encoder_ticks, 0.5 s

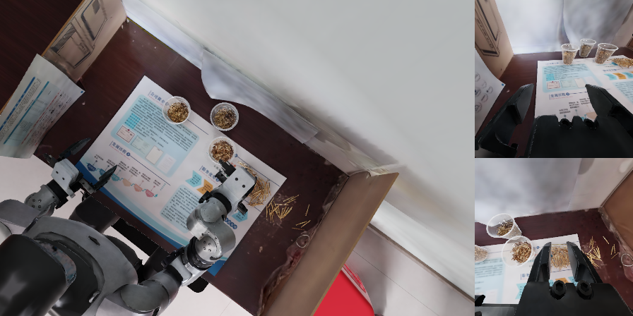R joints -33 -5 -20 -22 80 92 -78, 330 -156 106, 73 -9 -68, -11 -99 0, 24. L joints 52 14 -8 -41 -4 -3 -5, 165 142 76, 94 -14 -30, -15 -99 -1, 81. Camera 288 -172 1187, 5 5 -100, 61 -80 -1
1667,1992,1825,1797,2963,3099,1161,24,2636,2203,1954,1579,2002,2013,1993,81

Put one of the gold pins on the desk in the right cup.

1646,1849,1999,1821,2969,3041,1381,23,2636,2203,1954,1579,2002,2013,1993,81
